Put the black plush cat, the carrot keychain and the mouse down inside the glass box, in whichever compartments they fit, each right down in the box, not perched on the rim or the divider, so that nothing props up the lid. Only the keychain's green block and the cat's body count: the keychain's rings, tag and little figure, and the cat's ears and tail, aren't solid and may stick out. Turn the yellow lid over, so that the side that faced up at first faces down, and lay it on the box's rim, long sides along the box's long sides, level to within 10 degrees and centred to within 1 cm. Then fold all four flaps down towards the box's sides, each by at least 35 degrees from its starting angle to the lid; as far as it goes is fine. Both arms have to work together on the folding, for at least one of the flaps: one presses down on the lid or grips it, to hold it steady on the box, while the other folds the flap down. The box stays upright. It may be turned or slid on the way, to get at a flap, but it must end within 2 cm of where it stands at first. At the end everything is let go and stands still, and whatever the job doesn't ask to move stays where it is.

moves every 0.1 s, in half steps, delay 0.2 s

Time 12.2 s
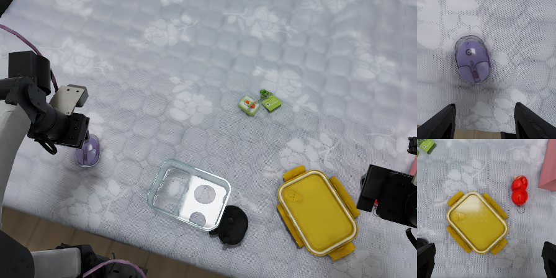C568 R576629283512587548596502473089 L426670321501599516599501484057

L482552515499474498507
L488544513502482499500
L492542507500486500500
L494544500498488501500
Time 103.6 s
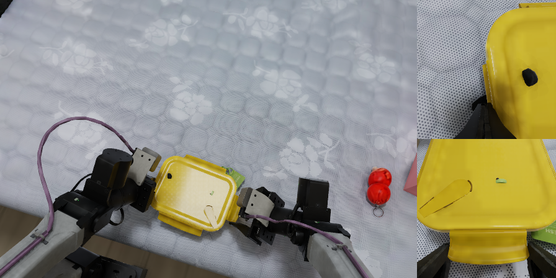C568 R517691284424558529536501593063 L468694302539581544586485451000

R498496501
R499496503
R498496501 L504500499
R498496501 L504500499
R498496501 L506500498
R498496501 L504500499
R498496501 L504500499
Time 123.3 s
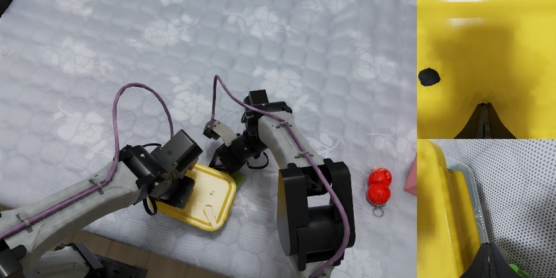C568 R502696311434573481548560564000 L484689293516599507591488461000

R503486492 L495514493
R503486492 L495514493
R503486492 L495514493
R503486492 L495514493
R503486492 L495514493
R502486493 L495514493
R502488493 L495514493
R502490493 L493514494
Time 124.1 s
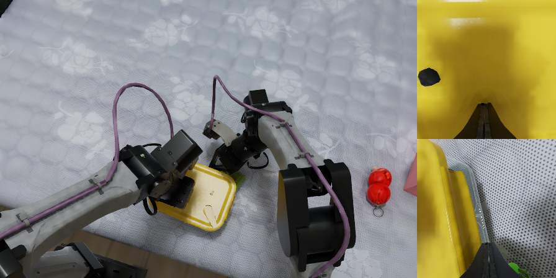C568 R502695311435573481548560564000 L484689293516599507591488461000

R500490494 L495514493
R500490494 L495514493
R500490494 L495514493
R500492494 L493514494
R500492494 L493514494
R500492494 L495514493
R500492494 L495514493
R500492494 L495514493
R500492494 L493514494
R500494496 L493514494
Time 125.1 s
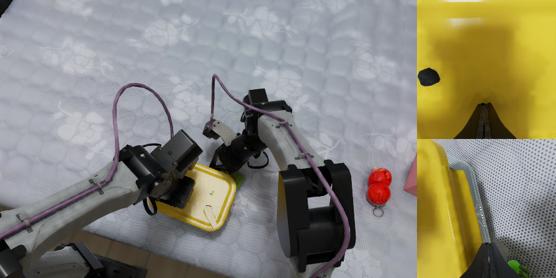C568 R502695311436574481549559564000 L484689293516599507591488461000

R499498496 L493514494
L493514494
L493514494
L493484494
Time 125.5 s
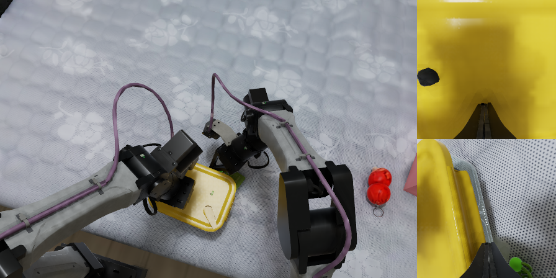C568 R502694311436574481549559564000 L484689293516598507591488461000

L493454494
L494430496
R512468527 L493394503500490500528
R527436554 L485374506502478499528
R528414551503506501540 L467396510500470500540
R527428526498510501540 L449430511497466503540
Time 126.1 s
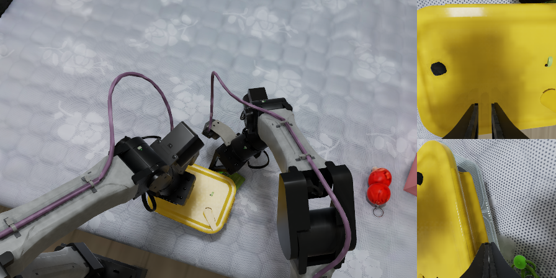C568 R502690311436574480549560564000 L485679294516599507592488462019

R528446494489516500540 L438460513494466507528
R519456495492514501532 L452472508496474506509
R539446507501516502533 L456476519501474502514
R561446513505518502518 L452482527503472501514
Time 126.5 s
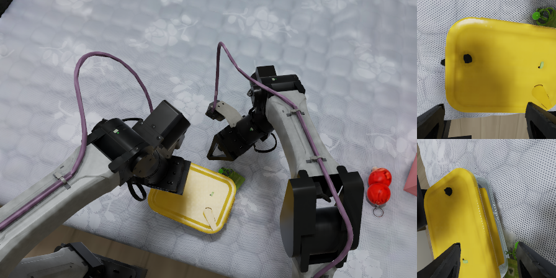C568 R504678315436574481551560562054 L479670297515599507596488477066

R575454512505518502505 L448486532504470500507
R561466513507514502500 L462486523504478500500
R535480513507506502500 L465488520504484500500
R515492516509502501500 L465488520504488500500
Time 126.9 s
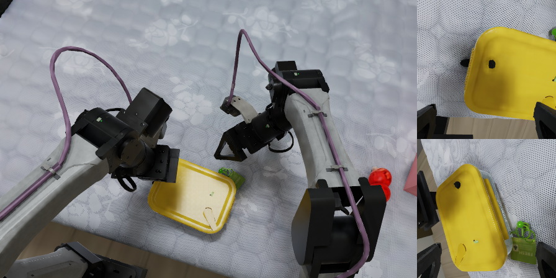C568 R512670314434574485556561555079 L472669302513599508599488490080

R506496517509498501500 L463488520504490500500
R506498517511498502500 L470490518504494500500
R505500519511498502500 L476490515
R505502519511500500500 L480490514504498500500
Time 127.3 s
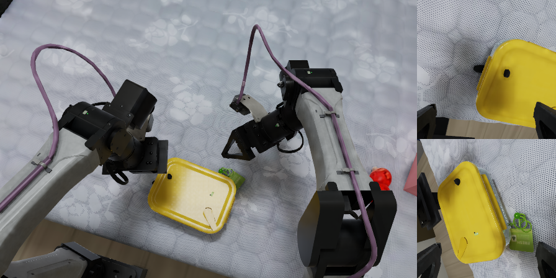C568 R514668314434574486558562553079 L467669305512599509599488498080

R505502519511500500500 L482490513
R507502519511500500500 L485492512503498501500
R505502519511500500500 L485492512503498501500
R505502519511500500500 L488492513
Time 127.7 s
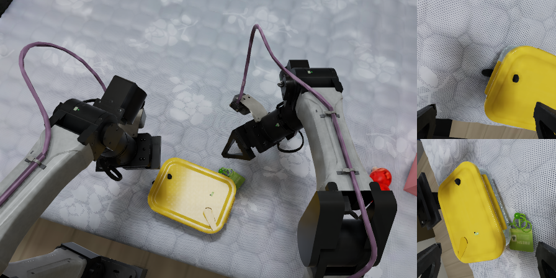C568 R514668314434574486557562554079 L464669307511599510599489500080

R505502519511500500500 L491490510
R507502519511500500500 L497490508
R507502519511500500500 L500488506
R506502517509500501500 L500488506
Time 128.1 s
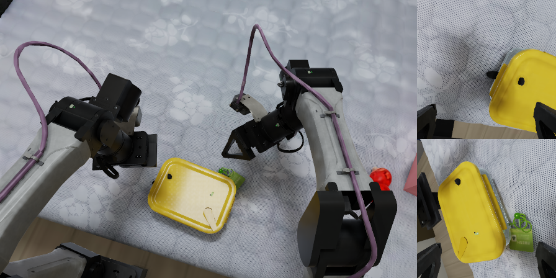C568 R514668314434574486557562554079 L462670308511599510599489502080

R506502517509500501500 L500488506
R506502517509500501500 L500488506
R506502517509500501500 L500488506
R506502517509500501500 L500490506
R504502516509500501500 L499492503
R502502512507500502500
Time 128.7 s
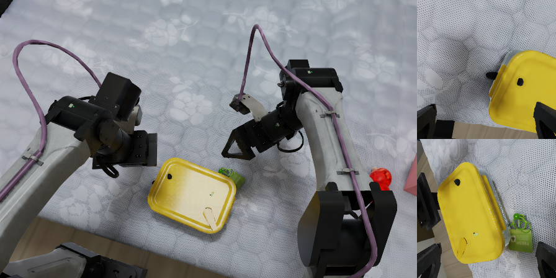C568 R514668314434574487557561554079 L462669309511599511599489501080

R501500508
R500500504
hold
hold
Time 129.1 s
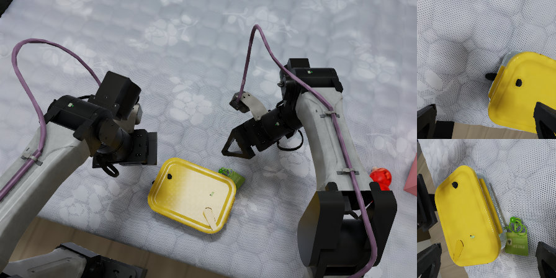C568 R514668315434574488557560556079 L462669309511599511599489501080

hold
hold
hold
hold
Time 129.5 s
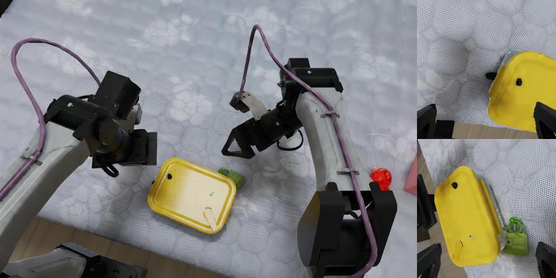C568 R514668316434574489557560557079 L462668309511599511599489501080

hold
hold
hold
hold
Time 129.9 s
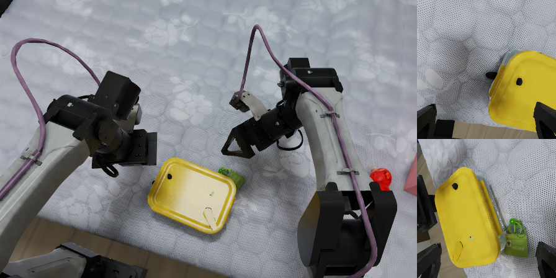C568 R514668316433574489557560557079 L462668309511599511599489501080

hold
hold
hold
hold
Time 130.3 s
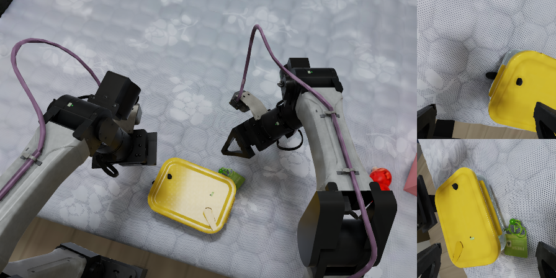C568 R514668316433574489557560557079 L462668309511599511599489501080

hold
hold
hold
hold
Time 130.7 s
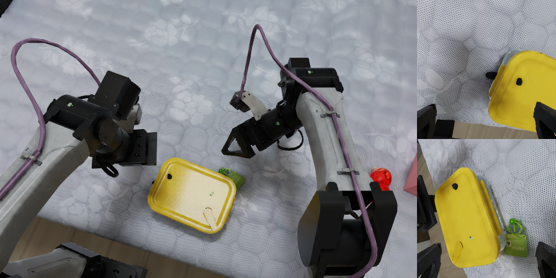C568 R514668316433574489557560557079 L462668309511599511599489501080

done
